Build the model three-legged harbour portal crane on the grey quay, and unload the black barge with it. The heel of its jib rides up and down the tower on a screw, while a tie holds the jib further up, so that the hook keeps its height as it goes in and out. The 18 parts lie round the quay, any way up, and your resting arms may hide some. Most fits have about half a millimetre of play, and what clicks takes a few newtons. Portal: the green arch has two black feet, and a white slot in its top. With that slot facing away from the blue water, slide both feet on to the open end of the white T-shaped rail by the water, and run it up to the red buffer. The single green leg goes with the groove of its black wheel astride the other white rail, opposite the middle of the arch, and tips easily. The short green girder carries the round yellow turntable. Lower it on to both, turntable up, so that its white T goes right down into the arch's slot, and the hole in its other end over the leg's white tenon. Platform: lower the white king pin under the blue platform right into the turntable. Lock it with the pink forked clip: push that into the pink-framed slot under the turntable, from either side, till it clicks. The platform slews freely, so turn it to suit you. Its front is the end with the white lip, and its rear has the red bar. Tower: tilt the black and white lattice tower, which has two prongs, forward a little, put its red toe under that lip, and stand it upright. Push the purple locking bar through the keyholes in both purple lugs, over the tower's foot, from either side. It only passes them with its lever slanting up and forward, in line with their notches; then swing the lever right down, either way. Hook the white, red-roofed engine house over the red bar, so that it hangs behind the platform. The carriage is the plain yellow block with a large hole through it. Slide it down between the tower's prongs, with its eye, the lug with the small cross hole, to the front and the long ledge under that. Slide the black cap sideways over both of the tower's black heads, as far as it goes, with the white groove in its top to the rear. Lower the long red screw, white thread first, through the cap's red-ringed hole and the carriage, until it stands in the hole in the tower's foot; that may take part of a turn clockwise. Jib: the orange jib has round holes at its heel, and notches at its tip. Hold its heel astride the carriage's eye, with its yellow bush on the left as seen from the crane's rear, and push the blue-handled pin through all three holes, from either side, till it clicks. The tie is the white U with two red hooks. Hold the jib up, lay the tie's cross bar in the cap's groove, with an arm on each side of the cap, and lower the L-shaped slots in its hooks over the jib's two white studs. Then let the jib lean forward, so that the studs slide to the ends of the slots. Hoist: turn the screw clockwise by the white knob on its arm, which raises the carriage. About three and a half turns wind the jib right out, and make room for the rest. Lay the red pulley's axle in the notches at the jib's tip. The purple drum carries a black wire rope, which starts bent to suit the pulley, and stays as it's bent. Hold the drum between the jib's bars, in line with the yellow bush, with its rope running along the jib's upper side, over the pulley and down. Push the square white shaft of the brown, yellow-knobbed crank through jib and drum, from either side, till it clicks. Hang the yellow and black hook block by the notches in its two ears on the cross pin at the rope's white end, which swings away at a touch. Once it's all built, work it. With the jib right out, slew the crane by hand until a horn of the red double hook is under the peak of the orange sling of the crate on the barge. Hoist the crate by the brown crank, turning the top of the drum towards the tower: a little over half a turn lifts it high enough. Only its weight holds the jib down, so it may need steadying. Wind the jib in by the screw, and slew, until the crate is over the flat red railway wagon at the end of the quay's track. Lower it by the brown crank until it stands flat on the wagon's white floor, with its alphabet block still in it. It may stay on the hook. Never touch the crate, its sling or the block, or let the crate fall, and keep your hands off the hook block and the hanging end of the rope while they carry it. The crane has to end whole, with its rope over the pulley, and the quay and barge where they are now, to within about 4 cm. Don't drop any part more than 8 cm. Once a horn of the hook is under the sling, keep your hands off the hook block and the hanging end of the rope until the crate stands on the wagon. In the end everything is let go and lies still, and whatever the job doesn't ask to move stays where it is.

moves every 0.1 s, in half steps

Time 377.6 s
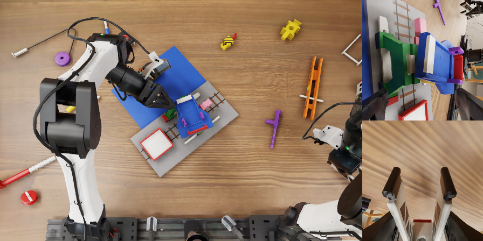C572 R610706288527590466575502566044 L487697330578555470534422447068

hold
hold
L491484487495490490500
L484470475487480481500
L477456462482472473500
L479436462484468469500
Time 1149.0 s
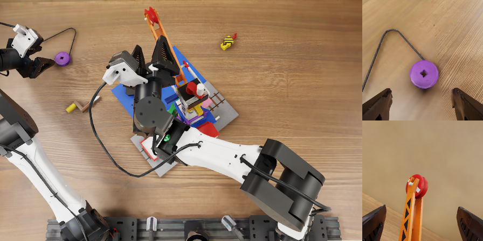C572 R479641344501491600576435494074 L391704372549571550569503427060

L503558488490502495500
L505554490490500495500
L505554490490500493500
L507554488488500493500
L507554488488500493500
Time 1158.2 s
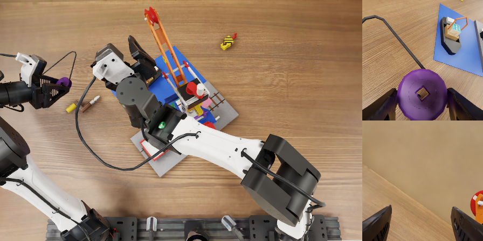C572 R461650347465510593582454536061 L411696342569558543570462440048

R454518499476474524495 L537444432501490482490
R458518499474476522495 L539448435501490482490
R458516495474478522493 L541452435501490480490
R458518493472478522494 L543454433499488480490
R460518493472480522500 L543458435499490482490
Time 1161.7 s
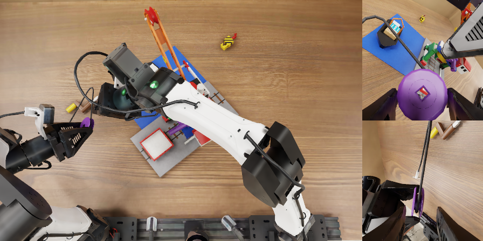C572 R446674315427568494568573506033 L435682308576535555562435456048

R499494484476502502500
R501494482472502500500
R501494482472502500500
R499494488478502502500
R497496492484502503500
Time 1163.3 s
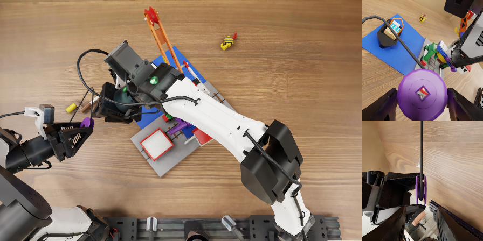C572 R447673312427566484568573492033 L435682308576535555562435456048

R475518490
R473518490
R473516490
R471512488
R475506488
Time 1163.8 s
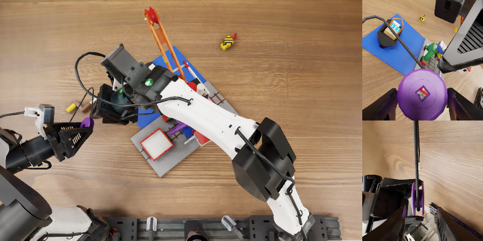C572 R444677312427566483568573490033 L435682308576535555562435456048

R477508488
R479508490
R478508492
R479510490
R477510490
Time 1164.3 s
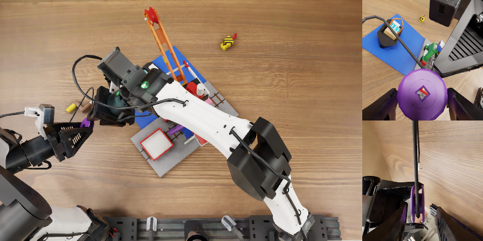C572 R442679311427566482568573490033 L435682308576535555562435456048

R477510490
R481506491
R486502493
R488498495
R488498495
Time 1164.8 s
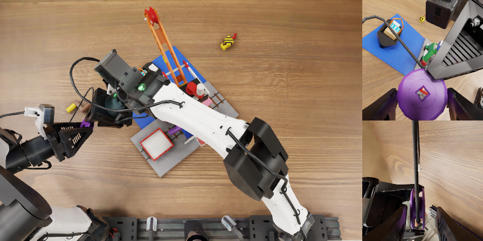C572 R440680311427566483568573491033 L435682308576535555562435456048

R490500493
R494500496
hold
hold
hold
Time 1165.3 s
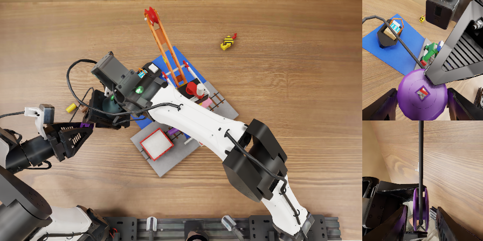C572 R439680310427566484568573492033 L435682308576535555562435456048

hold
hold
R500500500498500500468
R500500500498500500468
R500500500498500500485
R500500500498500500485
R500500500498500500485
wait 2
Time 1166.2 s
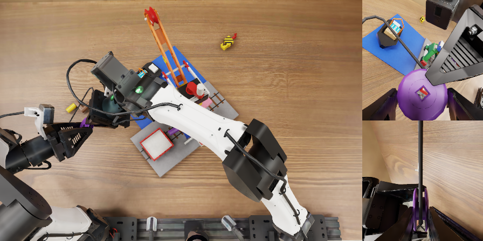C572 R439680310427566484568573492016 L435682308576535555562435456048

hold
hold
L500500500500500500514
L500500500500500500510
L500500500500500500508
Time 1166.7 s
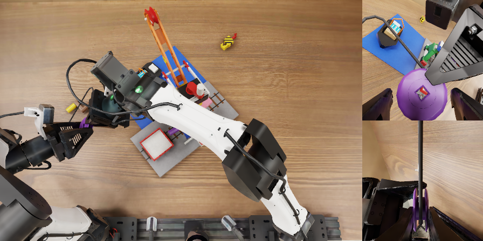C572 R439680310427566484568573491016 L435682308576535555562435456058

hold
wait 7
L490496493
L483492487
L471492486
R502502504 L467494490505502508500
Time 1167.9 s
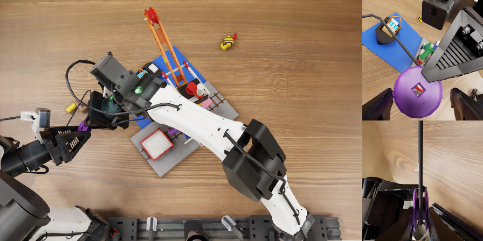C572 R438679309426565481567574491016 L434680305576533555560431459058

R503504508504502498490 L466496496507504509500
R503504508 L470498496505504508500
R502504504 L470500498505504508500
L472502496503504508500
L472502496503504508500
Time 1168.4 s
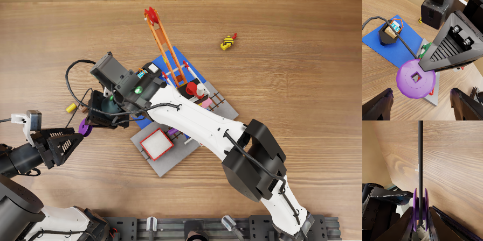C572 R439680310427566483568573492016 L430678303576533556561433458058

L474502496502504506500
L478504498502504506500
L482508503502502506500
L486508503
L488506503
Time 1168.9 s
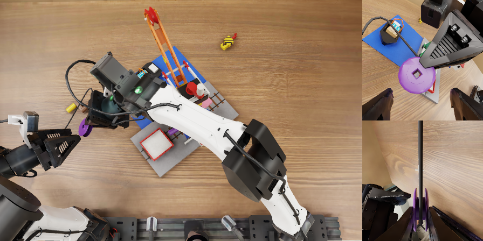C572 R439680310427566483568573492016 L429678302576534556561434457058

L486506503
L488506503
L488506503
L492504503
L496504502
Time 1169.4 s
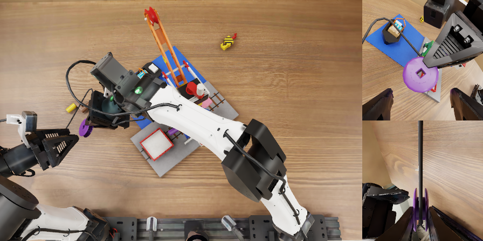C572 R439680310427566483568573492016 L428679302576535555562434457058

L498502502
hold
hold
hold
R505474518510502503490
R507450537520504505490
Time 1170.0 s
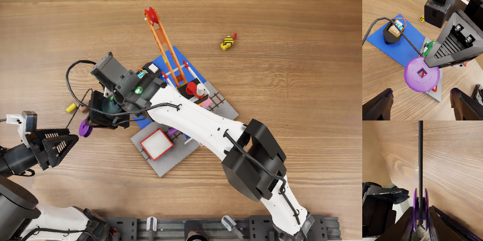C572 R439680310427566483568573493016 L428679303576535555562435457058

R510426553527506510490
R507424549527506510490
R509406549531508510490
R511390547535508513490
R514370553541508515490
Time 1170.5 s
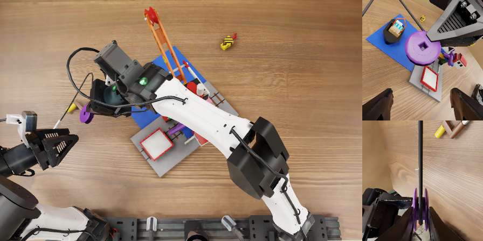C572 R440674318425565493565576501016 L428679303576535555562435457058

R515382543535506513490
R519380541535508513490 L500508502498508506500
R521382540535508513490 L502516506497516514500
R527374544539510511490 L502524506495520520500
R524388536533508510490 L508518501493518514500
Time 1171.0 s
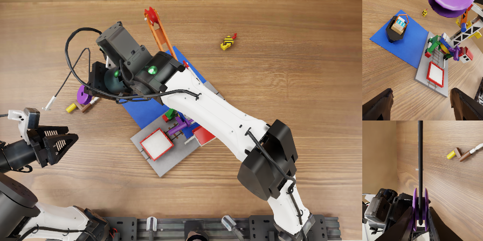C572 R442661325421561505562578512016 L427681304576541551564440452058

R528382536535510511490 L506518500491516513500
R532378534535510511490 L502522502491518517500
R537370539539512511490 L500526506488520521500
R532384530533510510490 L500520502489514513500
R536382527533510508490 L500520502489514515500
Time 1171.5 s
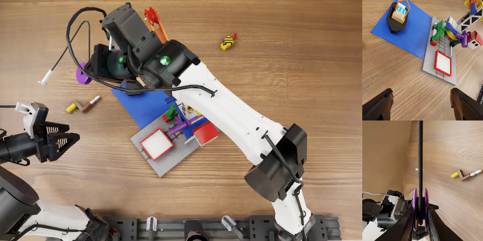C572 R446648332419557517559578523016 L426685305575551541566447447058

R540380525533512508490 L496522506491514519500
R546372529537514509490 L493524512490518523500
R540386523531512508490 L498518506491512515500
R545382519533512508490 L496520506491512517500
R549380519536512507490 L491520509491512519500
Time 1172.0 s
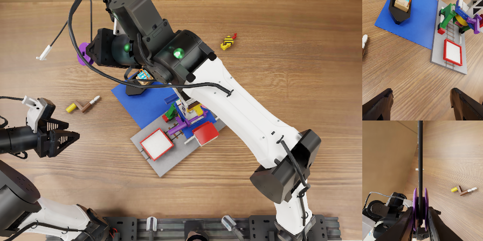C572 R450635336419551528558575532016 L424688308571562533567455441058

R557372522538514507490 L489522517492514526500
R549386515531514508490 L493518510491510517500
R553384512531514508490 L493516512491508517505
R555382510534514506490 L487518517492510522505
R563374512536516507490 L484518525494512526500
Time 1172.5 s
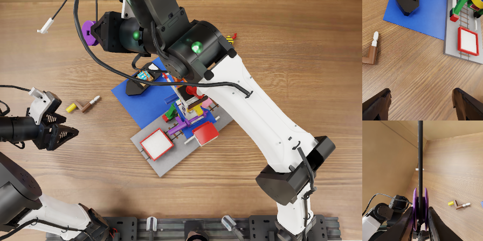C572 R457622340419545539559570541016 L421692312563573527568465436062

R556392508530514506490 L491514515493508520500
R560390502532516506490 L489512515493506520500
R566388499532516504490 L486512523494506524500
R574380501534518504490 L482512533496508528500
R562396500530516506490 L489510519495506520500
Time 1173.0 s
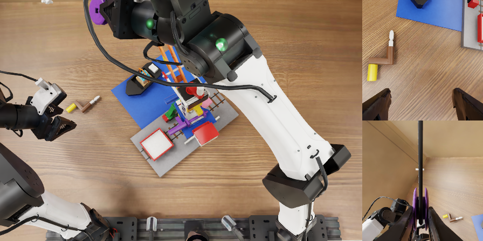C572 R464609342422538549561564547016 L418694318552582524569476432062

R570398497530518502490 L486510523494504522500
R579402496532520496490 L482508531498504526500
R584402498534522494490 L481506539500504530500
R590424504533522484490 L478502551499504536500
R592448508532520474490 L476498562501504540500
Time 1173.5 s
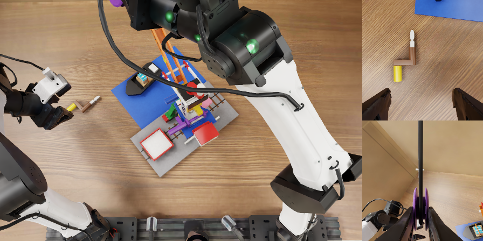C572 R475600344428535560568552551016 L414694327536590524568493427062

R575490517522516465490 L481498543500500530500
R557520522517514461490 L489502515495496516500
R537516517512510469490 L494506498493496508500
R523536520506508468490 L498504500496496504500
R516556525500506468490
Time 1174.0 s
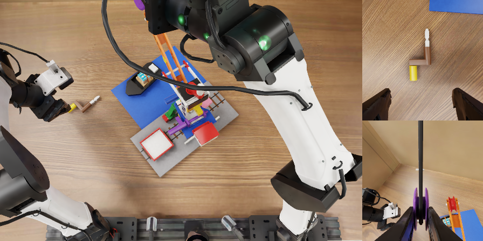C572 R482606346439547564579533551016 L411694331527593524569499427062

R512562525498506470490
R514570523494504468490
R519576517493504463490
R519566517494504468490
R521560516496502470490
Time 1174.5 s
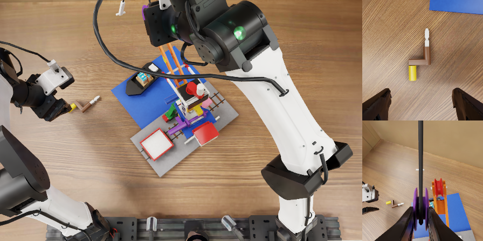C572 R483623348450564558584520551016 L412694331526594523569499428062

R523552512498500470490
R524554508496500470490
R519548511496502476490
R517548511496502478490
R518540507495502480490
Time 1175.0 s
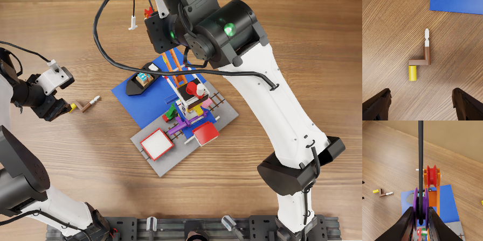C572 R485631348457572554584510553016 L412694331526594523569499428062

R520538505495502480490
R518534507497502484490
R515528509499504486490
R518524507499504486490
R518516507499504488490
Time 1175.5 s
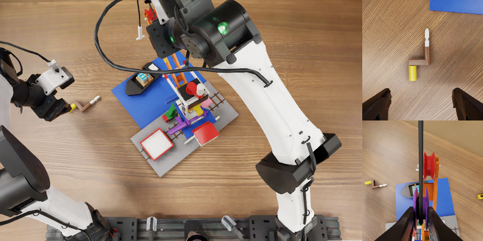C572 R486636348461577551584506555016 L412694331526594523569499428062

R518522505499504486490
R516520507499504488490
R514514507501504490490
R512510507501504492490
R512512507501506492490
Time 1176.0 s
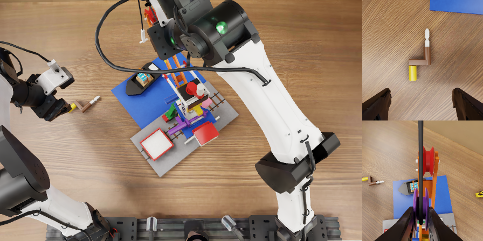C572 R487638348463578550583504556016 L412694331526594523569499428062

R512510507501506492490
R512510507499506492490
R510508505498504494490
R503496508
R504486504
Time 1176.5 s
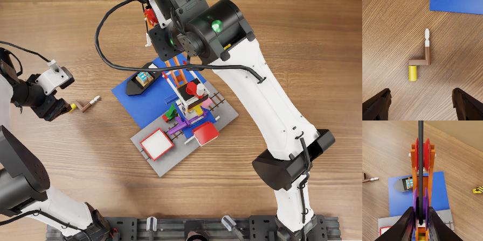C572 R488640349467581549584501554016 L412694331526594523569499428062

R502486502
R502492498
R500496498
R500496498
R500496498
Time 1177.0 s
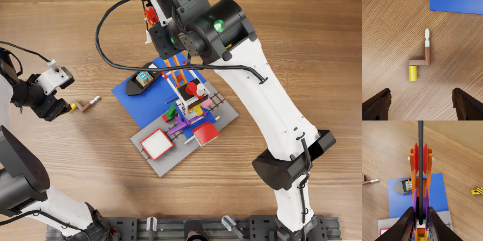C572 R488639349467580550584501554016 L412694331526594523569499428062

hold
hold
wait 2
L496520500507502486500
L494540500512506473500
L498554494517508461500
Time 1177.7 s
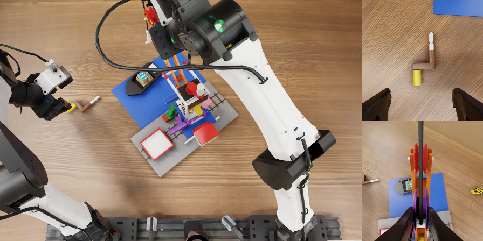C572 R488639349467580550584501554016 L410697333531591528568499427062

L503560486519506455500
L513554483525506454500
L517546481527506452500
L515538481531504452500
L511530483533502456500
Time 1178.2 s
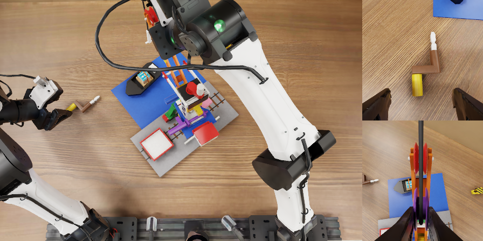C572 R488639349467580550584501554016 L408708332553575540566494425062

L515518483526500466500
L513510483526498470500
L511508485526496472500
L507512482524494472500
L511510481518496477500
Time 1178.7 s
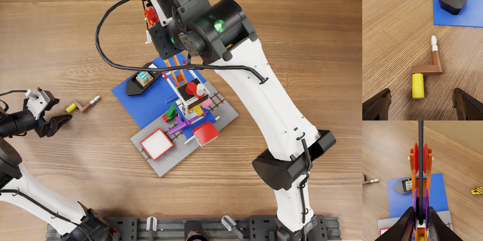C572 R488639349467580550584501554016 L407711331561559552567497426062

L509506481518496479500
L507504480520494479500
L504508478522490477500
L506508478518492479500
L509502483511494483500
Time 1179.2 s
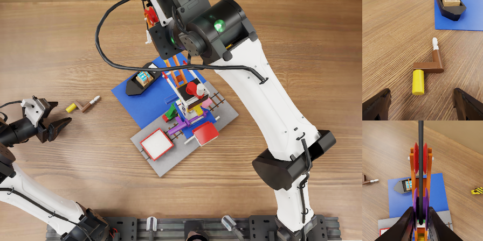C572 R488639349467580550584501554016 L406713330564548561569500427062

L511498487507496486500
L511498487503496488500
L511502485501496490500
L511504485501496490500
L507502486501498492500
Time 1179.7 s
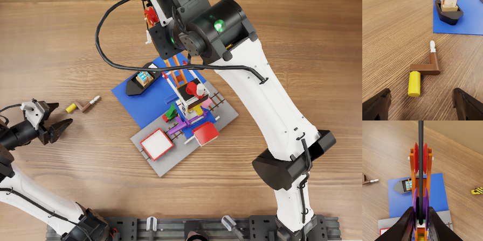C572 R488639349467580550584501554016 L407712329565544562570500428062

L504500494
hold
L502500496
L502502496
L502502496
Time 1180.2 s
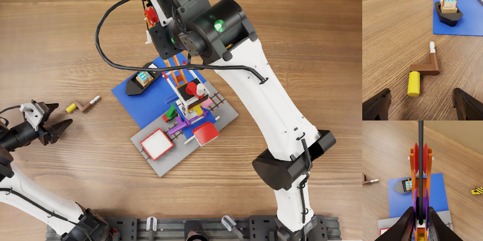C572 R488639349467580550584501554016 L407712328565542563570500428062

hold
hold
hold
hold
L513508509
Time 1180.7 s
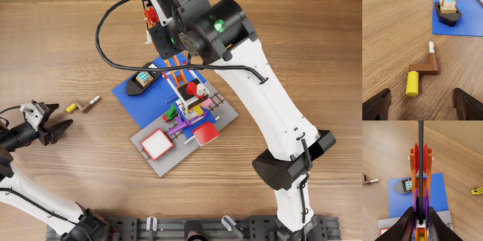C572 R488639349467580550584501554016 L407713328565542563570499428062

L525514520498502502500
L532516526
L536512529496500500500
L527506520
L519500515494498498500
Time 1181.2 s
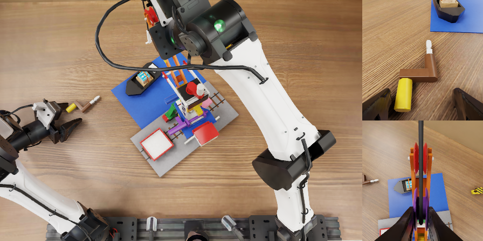C572 R488639349467580550584501554016 L412717331565543563570500428062

L513496519
L513496521
L515496519
L513496519
L513498519
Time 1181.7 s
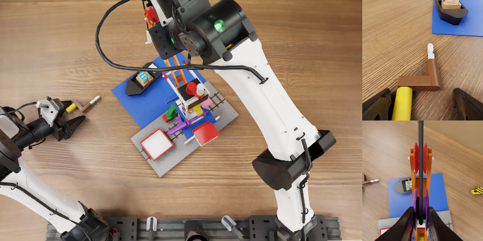C572 R488639349467580550584501554016 L414718333565542563570499429062

L513500519
L515502517
L511502513
L507502509496502506500
L504502506497500508500
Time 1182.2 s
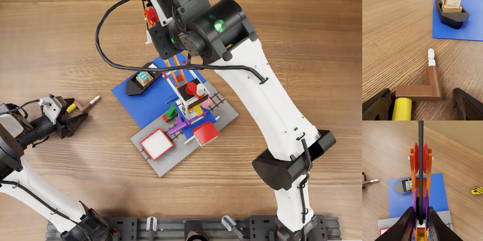C572 R488639349467580550584501554016 L416718335566541563570498429062

L502502506497502508500
L502502506497502508500
L502502506497502508500
L500502506497502508500
L498502506497500508500
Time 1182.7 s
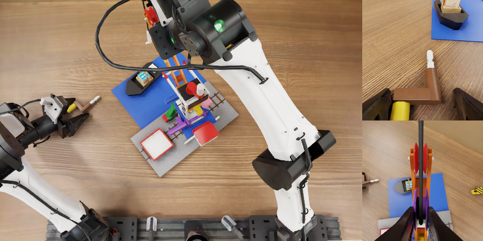C572 R488639349467580550584501554016 L417718335566541563570498428062

L494502504497500508500
L494500504500500506500
L494500504
L494500504
L494500502
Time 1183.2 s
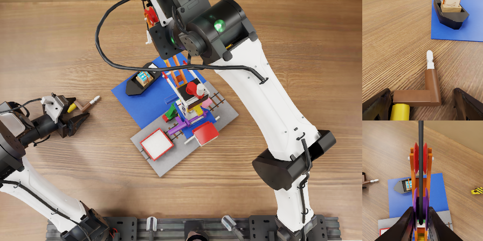C572 R488639349467580550584501554016 L417718336566542562569498428062

L494500502
L494500502
L494500502
L488500503
L482500503500498502500
L486500503
L492500499
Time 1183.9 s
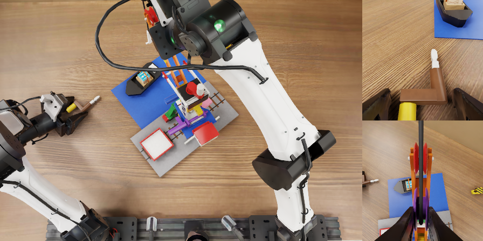C572 R488639349467580550584501554016 L416718337565544562569499428062

L496500498
L496500498
L496500498
L496500498
L496502498
L498502498
